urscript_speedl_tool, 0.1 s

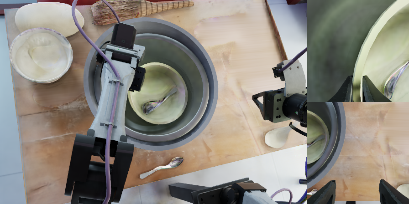R 421 569 176, -10 88 45, 97 -1 22, 47. L 114 773 255, 34 94 10, 91 -30 -27, 10. Camera 854, 22 94 24, 97 -23 0

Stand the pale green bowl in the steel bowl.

speedl(in_tool([0.000, 0.000, 0.000, 0.00, 0.00, 0.00]), a=5) # right
rq_move(120) # right
speedl(in_tool([-0.008, -0.008, 0.025, 0.03, -0.07, 0.00]), a=5) # left
rq_move(165) # left
